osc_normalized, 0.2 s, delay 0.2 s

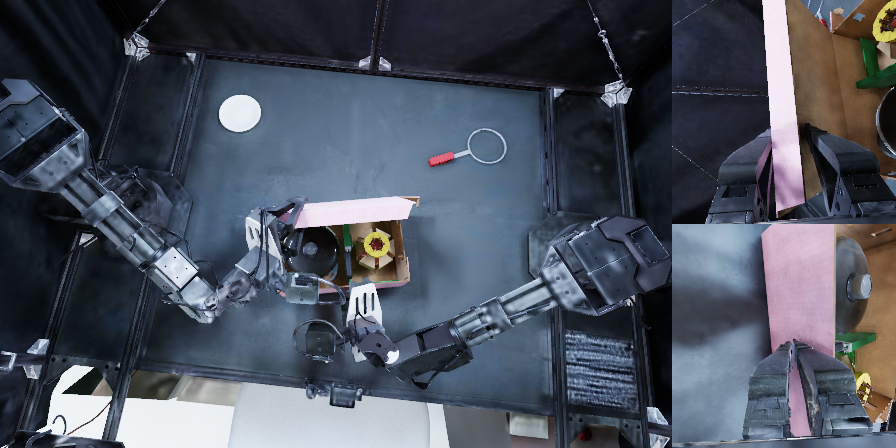R -135 18 63, 52 43 -74, 78 12 62, 0. L -23 102 228, 82 -49 -30, -37 -5 -93, 28. Camera -243 30 897, 29 2 -96, 10 -99 1

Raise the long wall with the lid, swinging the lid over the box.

[0.002, 0.001, 0.006, 0.000, 0.000, 0.000, 1.00, 0.000, 0.000, 0.000, -0.001, 0.002, -0.007, 0.20]
